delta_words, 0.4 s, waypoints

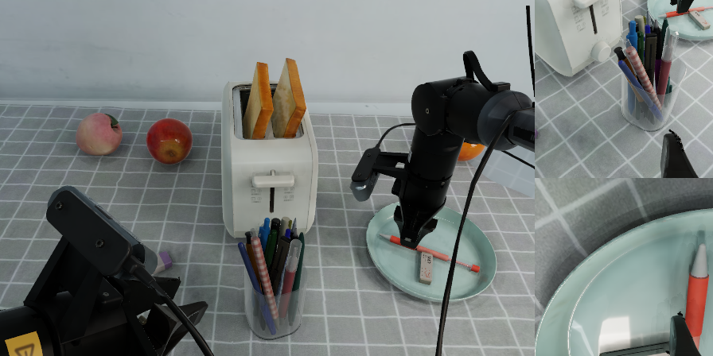R 223 493 430, 6 100 -1, 44 -2 90, 22. L -66 334 209, 54 57 62, 75 0 -66, 27. Camera 525, 2 67 74, 100 -3 0

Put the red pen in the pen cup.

R left 2 down 20 near 1 tipnear 1 tipright 1 open 1 L right 0 tipaway 0 open 1
